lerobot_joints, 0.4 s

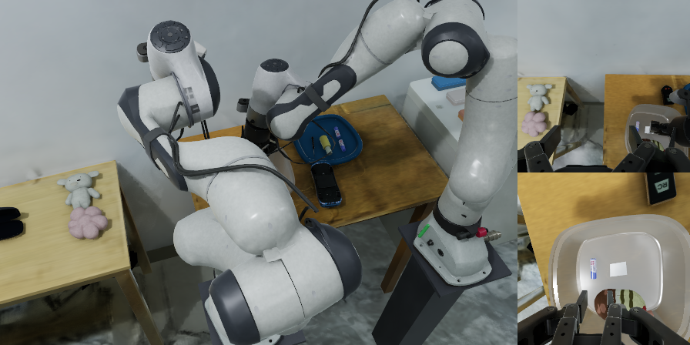R joints 34 17 17 -127 3 151 59, 364 167 128, 1 18 -98, -20 -96 -18, 29. L joints 5 -65 6 -162 1 126 7, 354 361 413, 50 0 -87, 2 -100 1, 87. Camera -513 416 1164, 61 -19 -77, -30 -95 0
{"right_j1.pos": 33.6, "right_j2.pos": 17.4, "right_j3.pos": 17.4, "right_j4.pos": -126.7, "right_j5.pos": 3.0, "right_j6.pos": 151.4, "right_j7.pos": 58.9, "right_grip.pos": 33, "left_j1.pos": 4.9, "left_j2.pos": -64.5, "left_j3.pos": 5.5, "left_j4.pos": -161.6, "left_j5.pos": 1.1, "left_j6.pos": 126.3, "left_j7.pos": 6.9, "left_grip.pos": 99}

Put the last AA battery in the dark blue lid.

{"right_j1.pos": 35.8, "right_j2.pos": 20.6, "right_j3.pos": 15.7, "right_j4.pos": -123.4, "right_j5.pos": 0.1, "right_j6.pos": 152.1, "right_j7.pos": 63.0, "right_grip.pos": 33, "left_j1.pos": 4.9, "left_j2.pos": -64.5, "left_j3.pos": 5.5, "left_j4.pos": -161.6, "left_j5.pos": 1.1, "left_j6.pos": 126.3, "left_j7.pos": 6.9, "left_grip.pos": 100}
